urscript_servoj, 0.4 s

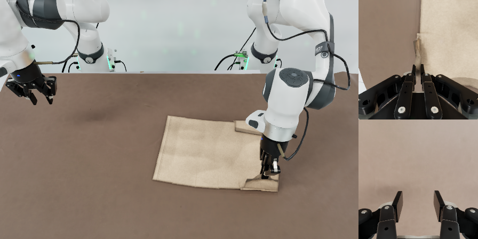R joints -7 -16 1 -130 0 115 -6, 466 -444 204, 0 1 -100, 4 -100 -1, 46. L joints -21 19 3 -110 4 147 74, 673 255 82, 29 -1 -96, -96 3 -29, 11. Camera 1050 -41 877, -60 3 -80, 3 100 2
servoj([-0.1162, -0.2735, 0.0231, -2.2687, 0.0038, 2.0014, -0.1062]) # right
rq_move(120) # right
servoj([-0.3617, 0.3238, 0.0443, -1.9279, 0.0633, 2.5732, 1.2983]) # left
rq_move(222) # left

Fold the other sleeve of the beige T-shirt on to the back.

rq_move(121) # right
servoj([-0.4200, 0.2439, 0.0924, -2.1256, 0.1578, 2.7396, 1.1404]) # left
rq_move(242) # left
